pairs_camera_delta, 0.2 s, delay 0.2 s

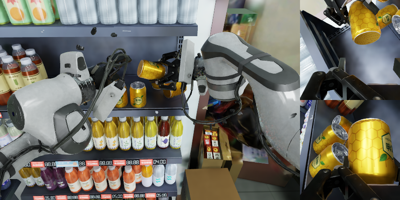R 11 -104 724, -87 -1 50, 12 -97 20, 65. L -87 -106 634, 51 -39 77, -51 58 63, 82. Camera 474, 0 -82 -57

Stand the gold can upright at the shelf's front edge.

R: position x=+52 y=+43 z=+8 rotation rx=+8.1 ry=+7.7 rz=-15.3 grip=-40 | L: position x=+0 y=+6 z=+6 rotation rx=-0.7 ry=-0.1 rz=+0.3
